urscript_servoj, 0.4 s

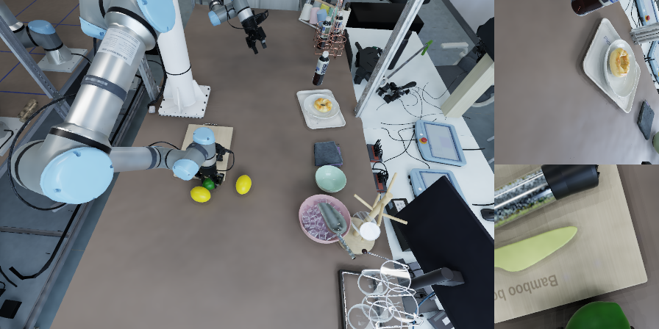R joints 26 -117 112 -47 107 -4, 228 -563 26, -2 -6 -100, 96 -28 -1, 60. L joints -26 -96 -119 -139 -86 -119, 412 188 223, 49 -51 -71, 49 -51 70, 88. Camera 428 -1129 1017, -3 57 -82, 100 8 1
servoj([0.4455, -2.0418, 1.9473, -0.8288, 1.8642, -0.0727]) # right
rq_move(81) # right
servoj([-0.4605, -1.6671, -2.0728, -2.4194, -1.4993, -2.0839]) # left
rq_move(0) # left

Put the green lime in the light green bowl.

servoj([0.5443, -2.0346, 2.0112, -0.9264, 1.9187, -0.1203]) # right
rq_move(198) # right
rq_move(1) # left
